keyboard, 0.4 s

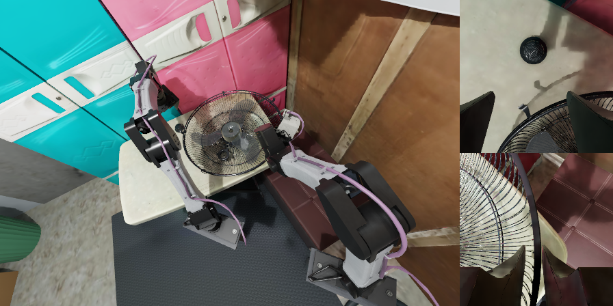R 51 664 392, 23 57 79, 87 23 -43, 18. L -422 579 564, -37 86 36, 70 0 72, 79. Camera 730, -19 86 47, 98 22 0

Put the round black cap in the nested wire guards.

R> a1 r1 w1 x18 L> a4 f12 w4 i1 q1 j1
